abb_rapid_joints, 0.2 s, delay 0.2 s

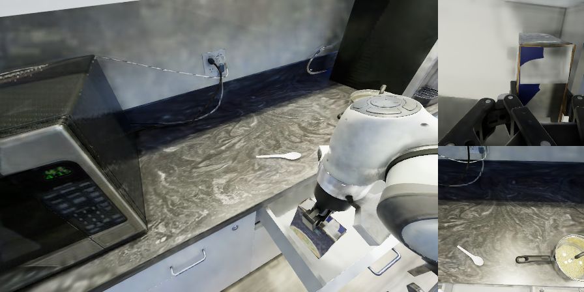R joints 25 10 -4 -146 -2 156 19, 418 164 -15, -1 -2 -100, -6 100 -2, 46. Camera 327 460 464, 69 -29 -66, -46 -88 -9
MoveAbsJ [25.2,10.3,-3.6,-146.5,-1.8,155.8,18.8], vmax, fine, tool0;
g_MoveTo 46.4;

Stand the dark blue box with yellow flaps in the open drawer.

MoveAbsJ [24.6,16.6,-2.8,-145.6,-0.3,162.0,18.2], vmax, fine, tool0;
g_MoveTo 6.8;
